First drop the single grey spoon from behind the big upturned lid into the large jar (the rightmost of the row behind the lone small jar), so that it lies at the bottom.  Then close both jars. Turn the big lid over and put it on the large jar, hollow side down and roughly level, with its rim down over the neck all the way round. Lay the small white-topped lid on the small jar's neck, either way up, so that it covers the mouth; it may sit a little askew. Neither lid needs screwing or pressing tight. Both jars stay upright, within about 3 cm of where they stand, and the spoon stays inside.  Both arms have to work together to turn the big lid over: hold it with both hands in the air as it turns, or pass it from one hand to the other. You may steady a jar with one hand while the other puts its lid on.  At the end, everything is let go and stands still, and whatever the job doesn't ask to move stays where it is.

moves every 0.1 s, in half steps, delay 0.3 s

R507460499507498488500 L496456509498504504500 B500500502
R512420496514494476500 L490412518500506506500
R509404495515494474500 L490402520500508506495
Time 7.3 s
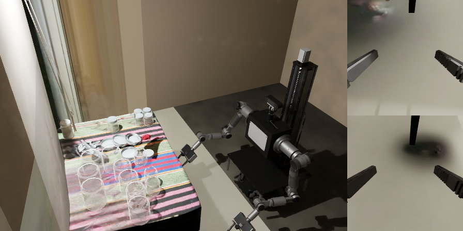C534 R512969748434569470459501591092e621928802 L601984576433569471461502592092e720931622 E500504

R510406498515494474500 L491402520500508506495
R509404495515494474500 L491402520499506508495
R509404495515494474500 L489400521499508508500
R510404498515494474500 L489402521500508506495
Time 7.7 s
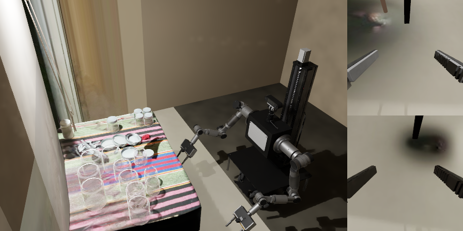C534 R515950746451584475455500589092e605919794 L599963581428565474466500594088e720931619 E500504

R510404498515494474500 L488400519500508506500
R510402496515494474500 L488398519499508508495
R510402496515494474500 L490398520499506508500
R510402496513494479500 L490400520499506508495
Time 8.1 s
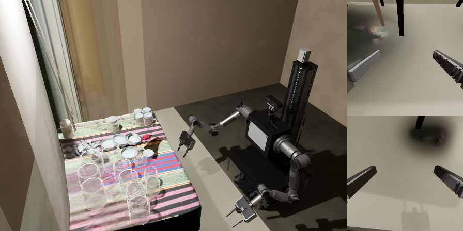C534 R518932745469593482450500587092e588904786 L597943585424562478470498596084e715931615 E500504

R510402496510494482500 L488400519499508508500
R513408499504496495500 L487398521497508507500
R516446498503498493500e525434435 L493438512498504504500
R499478497505500489500e513442469 L497482501
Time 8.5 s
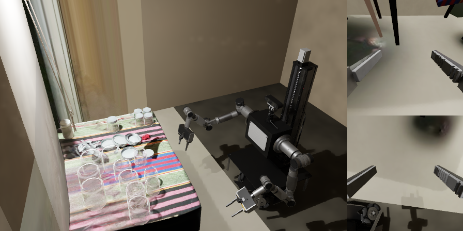C534 R520911744483598490446499584092e577884776 L595922589420557482476497597079e708927612 E500504

R507456499503498497500 L497454507499504502500
R506454500503496497500 L496454509
R496480500505500493500 L497482503
R503454499503498499492 L498456510499502502494
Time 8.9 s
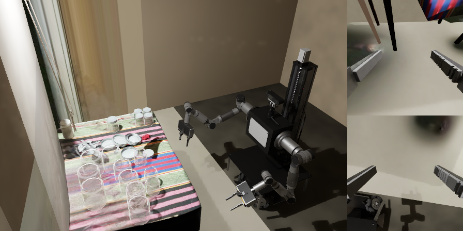C534 R523901743488599491444501583092e581870765 L594909592418554484479497598079e707917611 E500504

R504454500501498498492 L499454508498502504494
R506444500500496500500 L493438510500504506500
R504454502503498499500 L496454509
R505442498502498501495 L493436510498504504500
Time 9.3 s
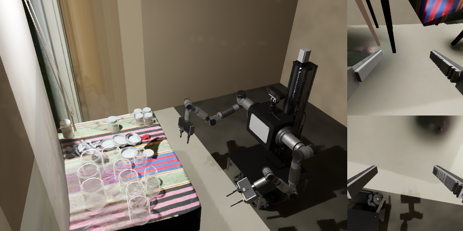C534 R524893742490599492442501582086e581861764 L593901593416552485481497598074e709908612 E500504

R504454500501496498495 L496456509
R504442500500496500500 L493438512500506504500
R503454499503498499500 L498456510
R505444498502498501495 L493436510498504506494
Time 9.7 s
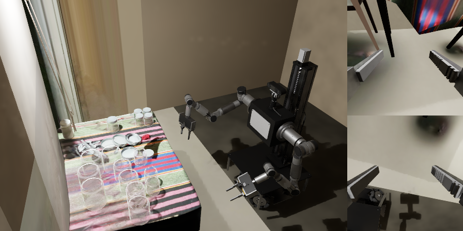C534 R526882742491599492440501580083e581851763 L591890596414550488484497599074e710898612 E500504

R504454500501498498495 L496454509499502502494
R506442500499496502500 L493438510500504504500
R504454500503496499500 L496454509
R505444498502496501495 L493438510498504506500
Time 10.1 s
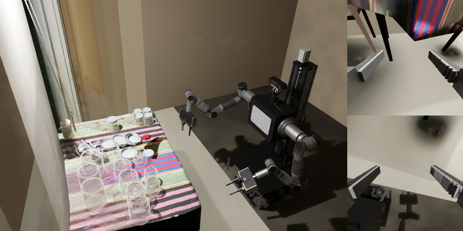C534 R527873741491599492439501579079e581843763 L590880598413547490486497599070e711890612 E500504

R504454500501498498495 L496456509
R506444500499498502500 L493438510498504504500
R504454502502498501500 L498454510
R505444498502496501495 L493436512500504504494
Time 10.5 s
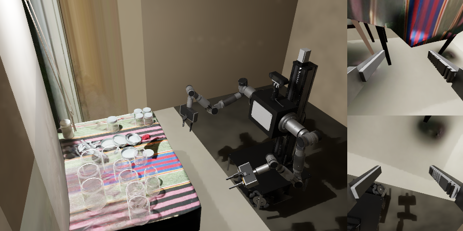C534 R529862740491599492437501577075e582832762 L589868600411545492489497599069e711880612 E500504

R503456499503496499495 L496456509501504503494
R505442498500496500500 L493438510500504506500e505448489
R504454500501498498500 L499456508
R506444500502498501494 L493438512498504504500
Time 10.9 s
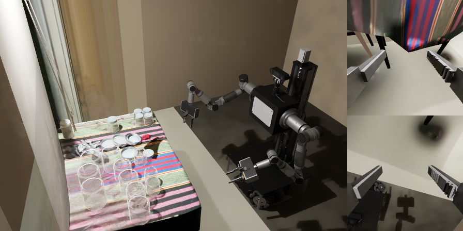C534 R530853740491599492435500576072e582825762 L588858603409542495492496600065e711872612 E500504

R504454500503498499495 L496454509
R505442498499496502500 L493436510498504504500
R502454501501498498500 L496456509
R504444500502498501495 L493438512500504506494
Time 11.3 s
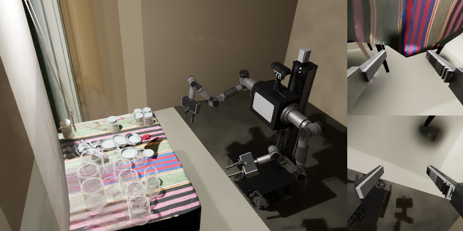C534 R531843739492599492433500574068e583815761 L587847605408539497495496600065e711862611 E500504

R504454500503498499495 L498454510500504504494
R507442499499496502500 L495436511498504504500
R504454500501496498500 L496456509
R504444500502496501495 L493436512500504506500
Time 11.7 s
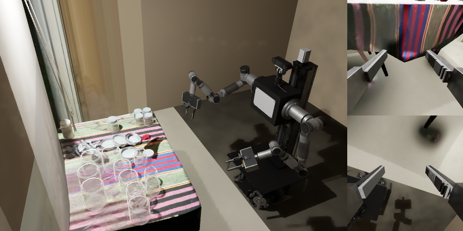C534 R533832738492599492431500573064e583805761 L585835607407536499498496600060e712853611 E500504

R503454499503498499495 L496454509e511452489
R505442498499498502500 L493438510500504504500e500448485
R504452500503498499500 L496454509
R506444500502496501494 L493438512498506506494
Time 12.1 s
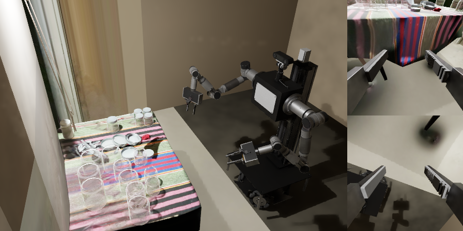C534 R534820738492599491429500570061e583795760 L584824609406534502501497600060e712842610 E500504

R503454499501498498495 L496454509499504502494
R505444498499498502500 L493436510500504504500
R504454500503496499500 L498454510
R506444500501496503495 L495438511498504506500
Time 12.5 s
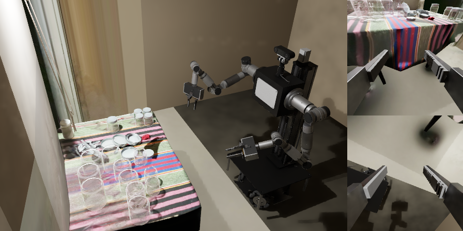C534 R536812737493599491428501569057e584786759 L583814611405532504504497600055e713833609 E500504

R503454499501498498495 L497456507
R505444498500498500500 L493438510498504504500
R503452499502498501500e506450490 L496456509
R506444500501496503495e507450488 L493436512500504506494
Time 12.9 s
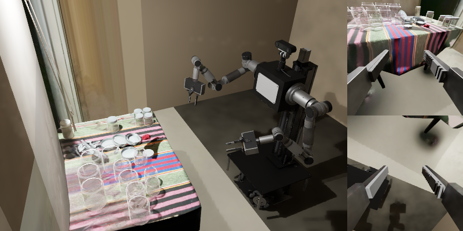C534 R537801736493599491426501567053e584777759 L582802614404529507507498600055e713823609 E500504

R504454500501496498495 L496454509501502503494
R505444498500496500500 L493436510500504504500e495448485
R503454499503498499500 L496454509e508448486
R505444498501498503494 L495438511498504506500
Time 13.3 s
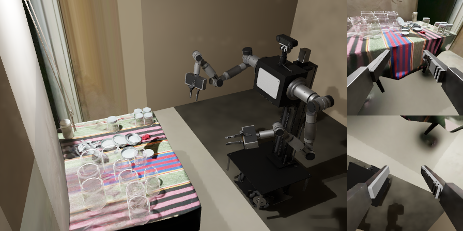C534 R539791736493599490424501565050e585767757 L581791616404527509509498600051e713813608 E500504

R504454500501498498494 L498456510
R507444499500496500500 L493436512500504504500
R503452499503498499500 L496454509
R504442500501498503495 L493436510498504506494
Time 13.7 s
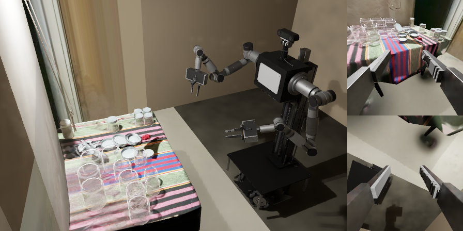C534 R541779735493599490422500563045e586756757 L580779619404524512512499599050e712802606 E500504

R503452499503496499495 L496456509499504502494
R505444498500496500500 L493436510500504504500
R503454499501498498500 L496454509
R497480501 L499480502
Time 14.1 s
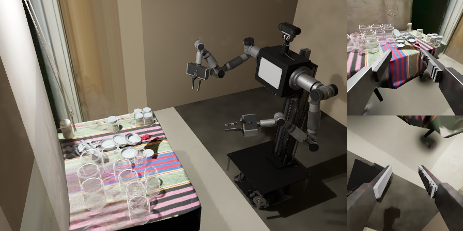C534 R542769734493599490421500561041e586747756 L579768621403521515515499599046e712793606 E500504

R498494504 Le508488490
Le504496491
hold
hold
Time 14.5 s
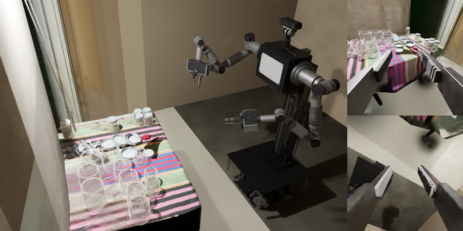C534 R542765734494599490420501560041e586742756 L578764622403520516516499599045e712788605 E500504

hold
E500739
E500739
E500692
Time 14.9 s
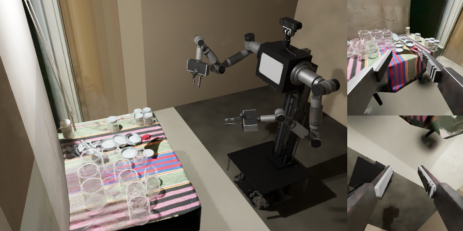C534 R542765734494599491420501560041e586742756 L578764622403520516516500599045e713787605 E500514

E500622
E500550
E500510
hold
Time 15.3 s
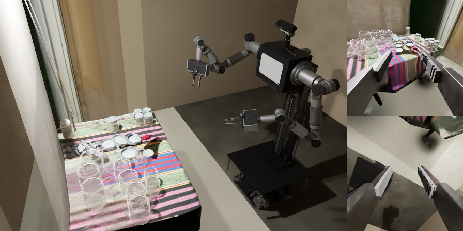C534 R542765734494599491420501560041e586742756 L578764622403520516516500599045e713787605 E500546

hold
B505500501
B510500501
B515500501
B517500501
B518500501
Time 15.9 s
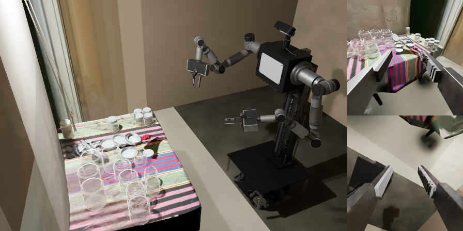C534 R542765734494599491420501560041e585742756 L578764622403520516516500599045e712787604 E500552

B518500501
B518500501
B518500500
B518500500
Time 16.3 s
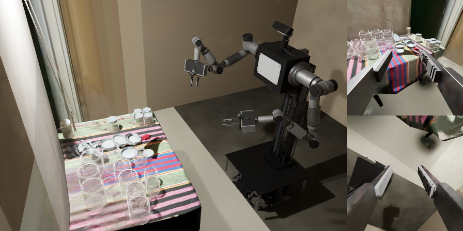C534 R537765732494599491420501560041e581742754 L574764619403520516516500599045e708787602 E500552

B518500501
B518500501
B519500501
B519500501
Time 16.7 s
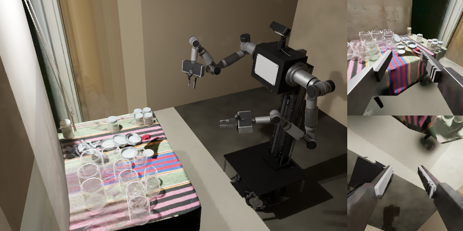C534 R532765729494599491420501560041e576742751 L569764617403520515516500599045e703787600 E500552

B519500501
B518500501
B518500501
B518500501
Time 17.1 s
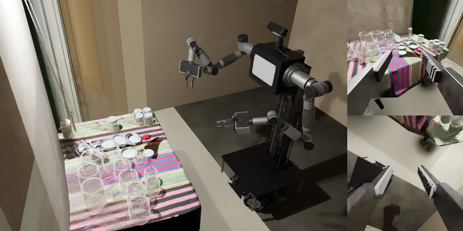C534 R528765727494599491420501560041e571742749 L565764615403520515516500599045e699787599 E500552

B518501501
B518501501
B518501500
B518501500
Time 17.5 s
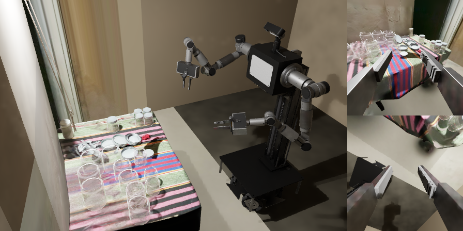C534 R522765725494599491420501560041e566742747 L560764613403520515515500599045e694787596 E500552

B518501501
B518501501
B519501501
B519501501
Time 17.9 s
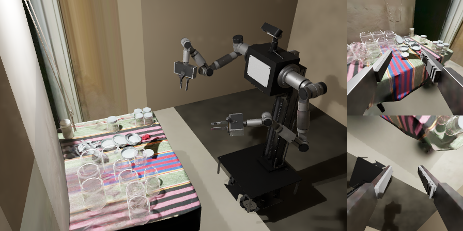C534 R518765723494599491420501560041e561742745 L555764611403520515515500599045e689787594 E500552

B519501501
B518501501
B518501501
B518501501
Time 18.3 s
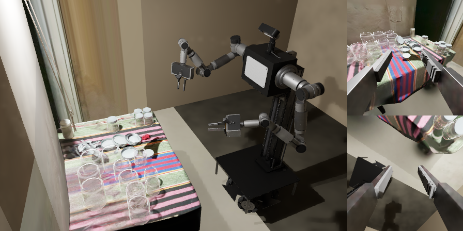C534 R514765721494599491420501560041e557742743 L551764609403520515515500599045e686787593 E500552

B518501501
B518501501
B518501500
B518501501
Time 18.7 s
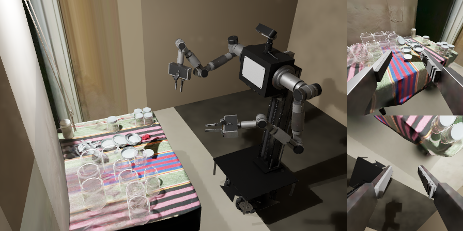C534 R509765718494599491420501559041e553742741 L547764606403520515515500599045e681787591 E500552

B518501501
B518501501
B518501501
B518501501
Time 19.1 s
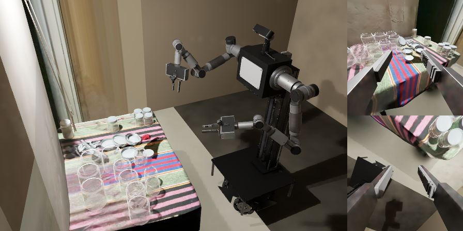C534 R504765716494599491420501559041e548742738 L542764604403520515515500599045e677787589 E500552

B519501501
B519501501
B519501501
B518501501
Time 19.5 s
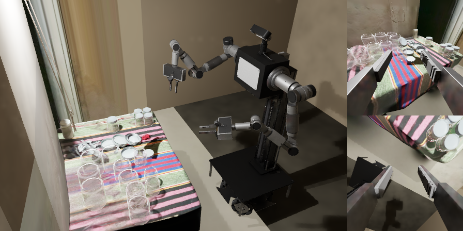C534 R500765714494599491419501559041e543742736 L538764602403520514515500599045e672787587 E500552

B518501501
B518501501
B518501500
B518501500
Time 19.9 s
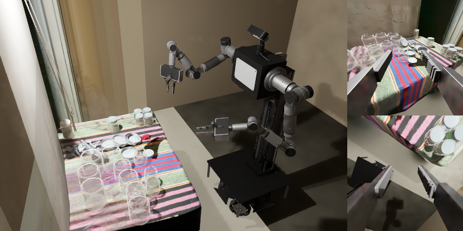C534 R494765711494599491419501559041e538742734 L533764599403520514514500599045e667787584 E500552

B518501501
B518501501
B518501501
B519501501
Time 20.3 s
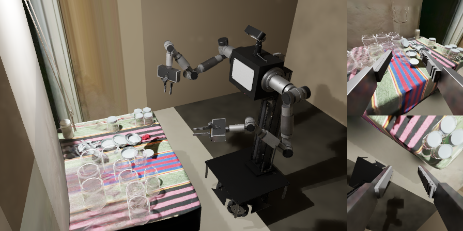C534 R490765709494599491419501559041e533742731 L528764597403520514514500599045e663787582 E500552

B519501501
B519501501
B518501501
B518501501
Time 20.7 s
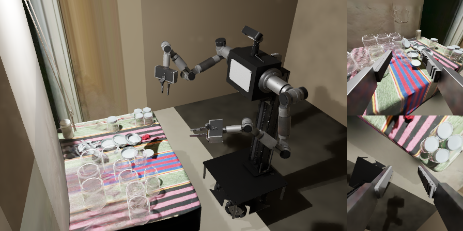C534 R486765707494599491419501559041e529742730 L524764595403520514514500599045e659787581 E500552

B518501501
B518501500
B518501501
B518501501
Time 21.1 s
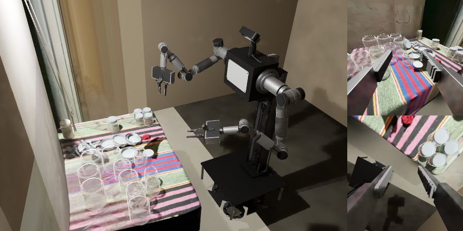C534 R481765704494599491419501559041e524742727 L520764593403520514514500599045e654787579 E500552

B518501501
B518501501
B518501501
B519501501
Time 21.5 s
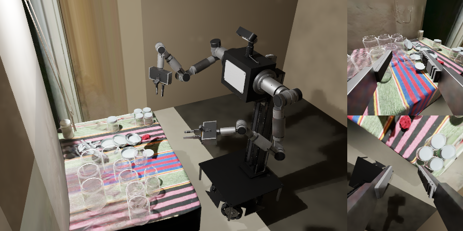C534 R476765702494599490419501559041e520742725 L515764591403520514514500599045e650787577 E500552

B519501501
B519501501
B518501501
B518501501
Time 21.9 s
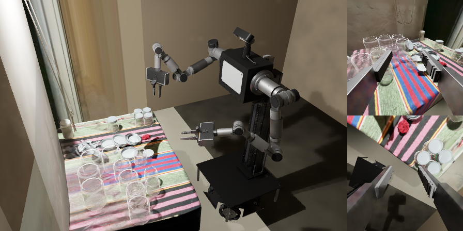C534 R471765699494599490419501558041e514742722 L510764588403520513514500599045e645787574 E500552

B518501501
B518501500
B518501500
B518501501
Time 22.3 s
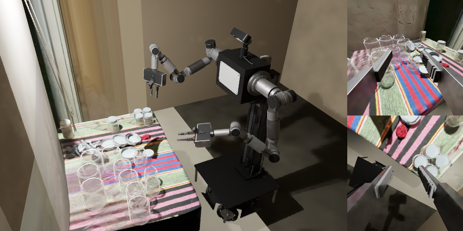C534 R467765697494599490419501558041e510742720 L506764586403520513513500599045e641787572 E500552

B518501501
B518501501
B519501501
B519501501
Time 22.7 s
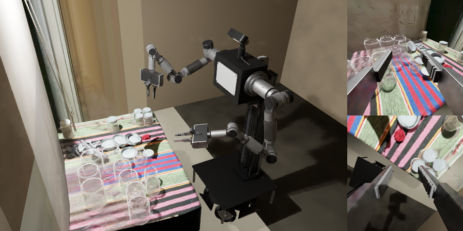C534 R463765695494599490419501558041e506742718 L502764584403520513513500599045e637787570 E500552

B519501501
B518501501
B518501501
B518501501
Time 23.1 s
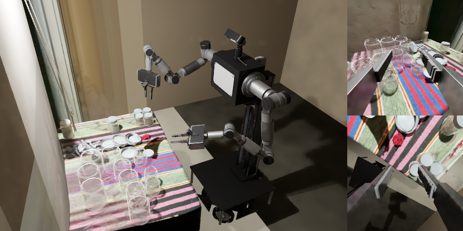C534 R458765693494599490419501558041e501742716 L497764581403520513513500599045e632787568 E500552

B518501501
B518501501
B518501501
B518501501
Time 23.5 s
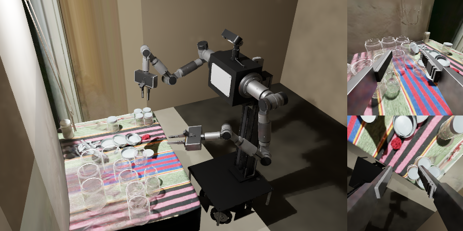C534 R453765690494599490418501558041e496742713 L493764579403520513513500599045e628787566 E500552

B518501500
B519501500
B519501501
B519501501
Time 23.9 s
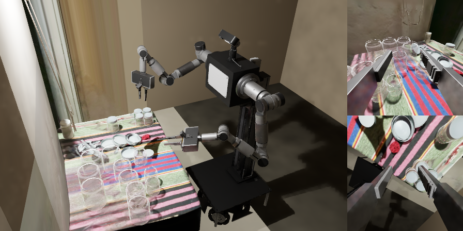C534 R449765688494599490418501558041e492742711 L489764577403520513513500599045e623787564 E500552

B518501501
B518501501
B518501501
B518501501
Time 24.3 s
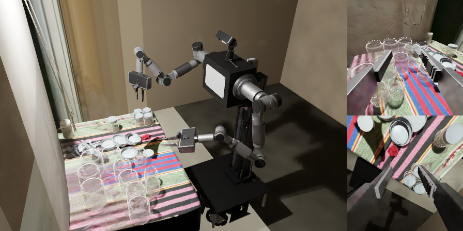C534 R444765685494599490418501558041e487742709 L484764574403520512513500599045e619787562 E500552

B518501501
B518501501
B518501501
B519501500
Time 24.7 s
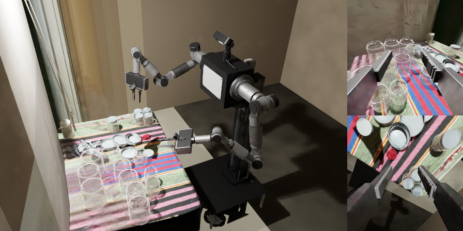C534 R439765683494599490418501557041e482742706 L479764572403520512512500599045e614787560 E500552

B519501501
B519501501
B518501501
B518501501
